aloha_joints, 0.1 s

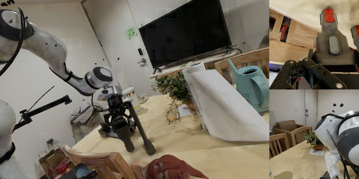R joints 51 35 -22 -113 -4 107 155, 412 162 118, -38 -52 -76, 81 -59 0, 75. Camera 163 -553 433, 47 86 -22, 76 -52 -39
[0.893, 0.610, -0.391, -1.965, -0.076, 1.876, 2.711, 0.85]

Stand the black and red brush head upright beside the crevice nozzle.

[0.898, 0.623, -0.392, -1.964, -0.060, 1.909, 2.694, 0.40]
